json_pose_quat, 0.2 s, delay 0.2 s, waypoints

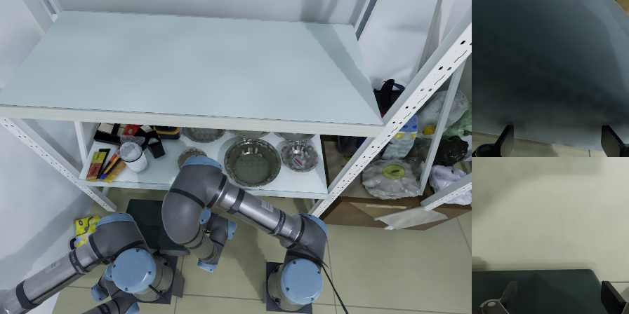R 242 142 -303, -3 14 -99, -100 1 3, 84. L 152 374 -363, 67 -45 -59, 0 -79 61, 86. Camera -88 -47 1029, 52 2 -85, 6 -100 2
{"right": {"position": [0.242, 0.142, -0.303], "rotation": [0.038, -0.703, 0.708, 0.059], "gripper": 0.084}, "left": {"position": [0.152, 0.374, -0.363], "rotation": [0.303, 0.883, 0.119, 0.339], "gripper": 0.086}}

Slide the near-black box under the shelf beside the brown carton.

{"right": {"position": [0.240, 0.132, -0.295], "rotation": [0.039, -0.702, 0.708, 0.063], "gripper": 0.085}, "left": {"position": [0.189, 0.374, -0.361], "rotation": [0.304, 0.877, 0.121, 0.351]}}
